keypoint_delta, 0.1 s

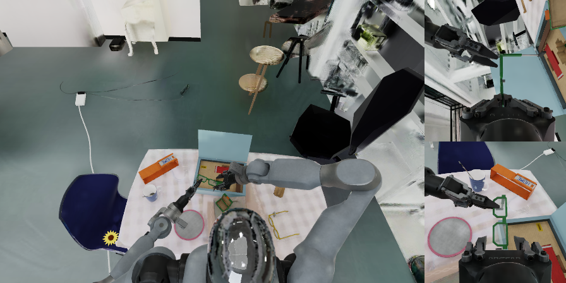R 31 1008 550, -57 78 26, 29 -10 95, 53. L -42 1009 563, 60 -2 80, -20 96 17, 4. Camera 1258, 1 78 63, 100 -1 0

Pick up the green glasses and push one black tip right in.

R492509503502499505499500497 L500500500501495499499504501
